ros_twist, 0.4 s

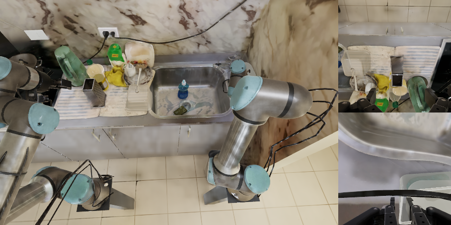R 598 -533 307, 21 -47 -86, 97 19 14, 24. L 378 443 650, 48 0 -88, 0 100 0, 88. Camera -122 -4 1257, 50 -2 -86, -5 -100 -1

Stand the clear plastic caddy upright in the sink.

right_twist: {linear: {x: 0.004, y: -0.008, z: -0.014}, angular: {x: 0.00, y: 0.00, z: 0.00}}
right_gripper: {position: 0.024}
left_twist: {linear: {x: 0.000, y: 0.000, z: 0.000}, angular: {x: 0.00, y: 0.00, z: 0.00}}
left_gripper: {position: 0.088}
